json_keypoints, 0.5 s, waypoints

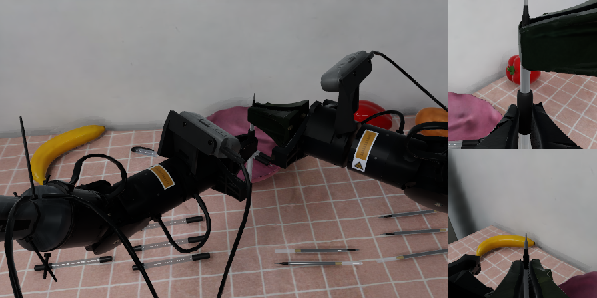R 407 -5 230, 59 81 -7, 79 -59 -16, 4. L 400 14 182, 64 -75 -18, -75 -65 7, 9. Camera 22 23 557, 70 4 -71, -1 -100 -7
{"right": {"points": [336.7, -101.6, 238.6, 397.8, 2.1, 232.1, 416.7, -12.0, 228.1]}, "left": {"points": [323.8, 104.0, 203.5, 389.4, 4.5, 183.5, 410.9, 23.2, 181.4]}}

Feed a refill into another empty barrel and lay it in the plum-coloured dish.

{"right": {"points": [332.9, -99.2, 225.1, 396.2, 3.2, 222.2, 412.0, -8.6, 218.6]}, "left": {"points": [324.0, 104.4, 202.9, 391.4, 6.6, 181.9, 410.0, 22.9, 180.1]}}
